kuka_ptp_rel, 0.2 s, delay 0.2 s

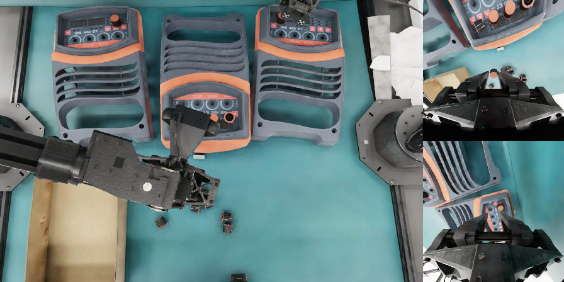R joints -46 2 16 5 64 -28, 259 -184 151, 4 16 -99, 94 -33 -2, 31. L joints -15 19 0 8 74 -89, -83 45 103, 14 1 -99, -31 -95 -5, 20. Camera -128 -12 675, 20 -2 -98, -2 -100 1

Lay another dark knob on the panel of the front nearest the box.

R: PTP_REL {A1 2.96, A2 -1.73, A3 2.15, A4 1.39, A5 -0.61, A6 -2.75}
R: GRIP(31.4)
L: PTP_REL {A1 3.23, A2 -3.69, A3 4.06, A4 0.06, A5 -1.08, A6 5.94}
L: GRIP(6.7)
